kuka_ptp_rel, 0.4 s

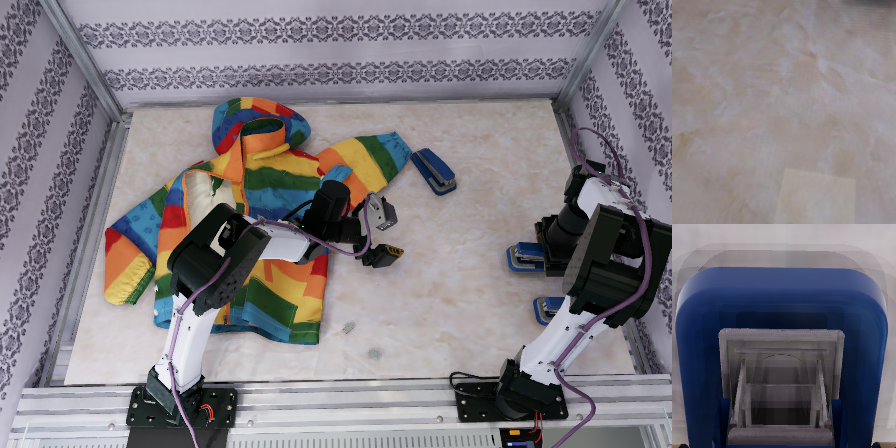R joints -24 105 68 -56 0 67, 284 -431 28, -5 1 -100, -100 2 5, 56. L joints -38 124 65 29 39 19, 335 -110 52, 12 -91 -39, -99 -13 1, 85. Camera -150 8 953, 49 1 -87, -2 -100 -1

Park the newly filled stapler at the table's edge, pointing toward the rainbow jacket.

R: PTP_REL {A1 -5.63, A2 1.42, A3 1.28, A4 0.07, A5 0.14, A6 -4.47}
R: GRIP(40.3)
L: GRIP(85.3)
